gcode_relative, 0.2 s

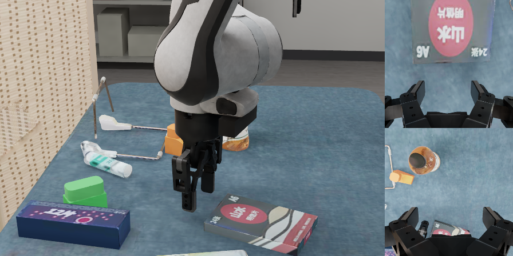R 326 -243 288, -3 1 -100, -100 -3 3, 85. L 419 -44 29, 0 1 -100, 30 95 1, 61. Camera 307 754 481, 14 -91 -38, -99 -15 0

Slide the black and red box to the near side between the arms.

G4 P0
